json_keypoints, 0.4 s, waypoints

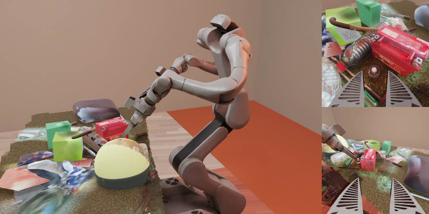R 385 -165 161, 81 34 -48, 39 -92 -1, 86. L 599 105 73, 48 -33 -81, -57 -82 0, 64. Camera 982 1680 816, -33 -88 -34, -94 35 0
{"right": {"points": [287.8, -206.5, 218.4, 363.9, -116.3, 161.0, 405.3, -213.9, 160.3]}, "left": {"points": [541.0, 144.9, 170.3, 574.9, 70.7, 72.9, 622.4, 139.9, 72.8]}}

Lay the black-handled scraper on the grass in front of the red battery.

{"right": {"points": [341.3, -135.6, 208.2, 400.2, -54.1, 132.4, 440.5, -118.5, 132.6]}, "left": {"points": [489.6, 187.0, 208.4, 523.3, 113.4, 110.2, 571.3, 183.6, 110.8]}}
